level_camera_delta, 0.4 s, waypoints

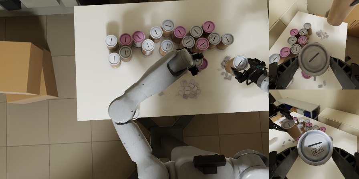R 493 1172 230, -39 71 59, 83 -1 56, 69. L 295 1233 255, 47 86 20, 38 0 -93, 70. Camera 1490, 0 100 9, 100 0 0

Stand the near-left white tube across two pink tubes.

R500500500500500500490 L529542513500499500489
